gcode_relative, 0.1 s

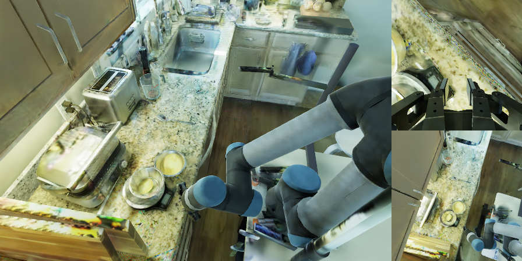R 385 130 78, 34 -19 -92, -60 70 -37, 27. Camera 267 448 873, 15 -64 -75, -97 -23 0

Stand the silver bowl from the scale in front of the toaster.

G91 G1 X11.0 Y-3.2 Z7.0 A-2.1 B-1.1 C4.3 S27.1
